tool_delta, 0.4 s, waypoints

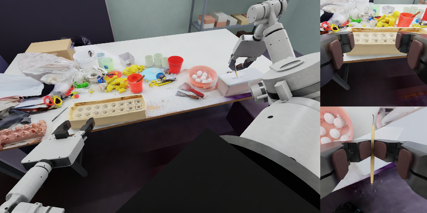R 512 609 897, 6 92 38, 99 0 -15, 10. L -402 612 447, -10 42 90, 99 0 11, 102. Base. Head -42 48. Camera 804, -1 74 67, 100 1 0

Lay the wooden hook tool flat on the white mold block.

R506533512500500500499 L500500500 B500500499
